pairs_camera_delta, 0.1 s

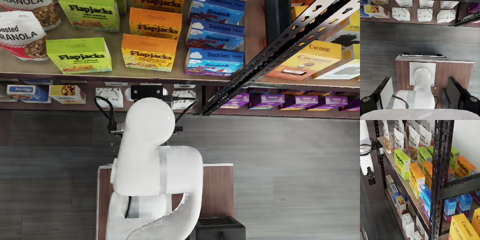R -91 32 688, -16 11 98, 99 -2 16, 89. Camera 850, 12 -14 -98

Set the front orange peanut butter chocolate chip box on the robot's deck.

position x=+1 y=-4 z=-1 rotation rx=-1.2 ry=+1.4 rz=+1.7
